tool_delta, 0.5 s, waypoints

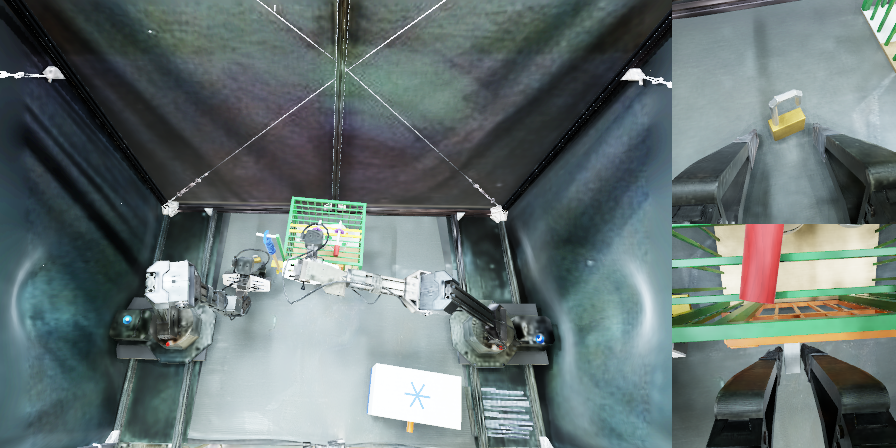R -47 1073 351, 4 96 29, 99 -1 -10, 12. L -250 1223 440, 13 49 86, 99 1 -15, 44. Camera 1234, 2 90 44, 100 -2 0

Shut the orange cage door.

R503502497500500501498 L500500500500500500501
